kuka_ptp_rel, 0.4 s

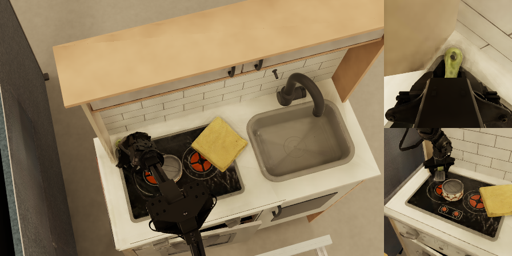R joints 12 30 13 32 25 -57, 390 122 22, 32 29 -90, 66 -75 -1, 37. Camera -1 47 1123, 36 -8 -93, -21 -98 0

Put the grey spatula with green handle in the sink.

PTP_REL {A1 -0.33, A2 0.56, A3 0.10, A4 10.83, A5 -2.38, A6 -10.73}
GRIP(0.0)
